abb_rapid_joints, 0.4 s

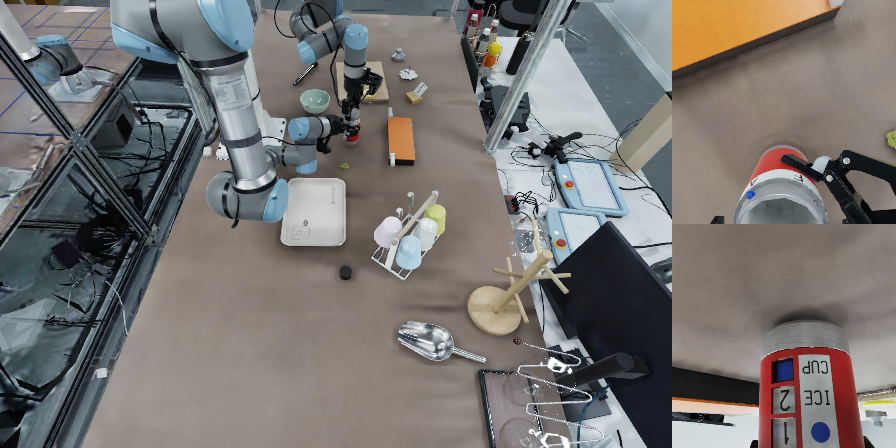R joints 13 -59 77 -8 64 -156, 416 14 87, 62 66 -42, -73 68 0, 68. L joints -29 -142 -92 -78 -110 313, 413 7 143, -1 0 -100, -38 -92 0, 80. Camera 413 -1138 1000, -3 58 -81, 100 6 0
T_ROB_R: MoveAbsJ [13.0,-58.7,76.8,-8.1,64.2,-156.4], vmax, fine, tool0;
T_ROB_R: g_MoveTo 68.0;
T_ROB_L: MoveAbsJ [-29.0,-142.5,-92.2,-77.9,-109.7,313.4], vmax, fine, tool0;
T_ROB_L: g_MoveTo 79.5;

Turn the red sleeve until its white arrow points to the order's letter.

T_ROB_R: g_MoveTo 28.3;
T_ROB_L: MoveAbsJ [-30.7,-144.7,-97.3,-70.2,-110.9,314.6], vmax, fine, tool0;
T_ROB_L: g_MoveTo 54.1;
